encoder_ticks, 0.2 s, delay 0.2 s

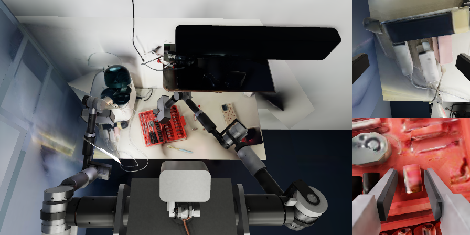R joints 160 -111 -138 -18 64 72 -67, 566 136 26, -2 47 -88, 100 9 2, 25. L joints -111 -86 102 -112 -9 130 -16, 473 424 117, 2 1 -100, -1 -100 -1, 82. Camera -21 26 1234, 44 -2 -90, -1 -100 2
3872,790,473,1847,2781,2863,1282,25,784,1066,3211,778,1945,3531,1863,82

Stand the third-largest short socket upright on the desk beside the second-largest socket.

3872,790,473,1847,2781,2863,1282,13,789,1067,3211,775,1945,3529,1865,82
